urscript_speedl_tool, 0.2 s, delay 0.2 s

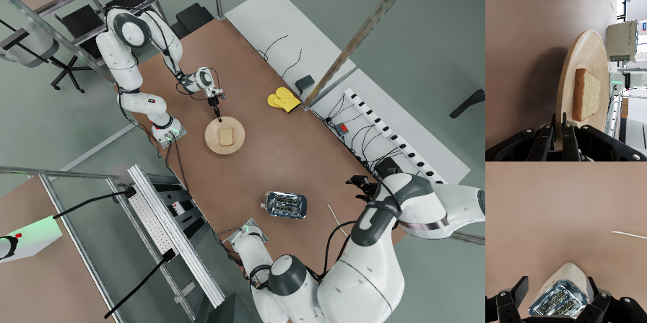R 528 685 -18, -13 99 7, 56 13 -81, 81. L -170 1031 500, 28 51 -81, 16 -86 -48, 10. Camera 1094, 1 99 17, 100 -1 0

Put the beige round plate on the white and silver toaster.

speedl(in_tool([-0.075, -0.161, 0.134, 0.54, 0.01, -0.03]), a=5) # right
rq_move(71) # right
speedl(in_tool([0.101, 0.151, 0.014, 0.01, 0.19, -0.11]), a=5) # left
rq_move(255) # left
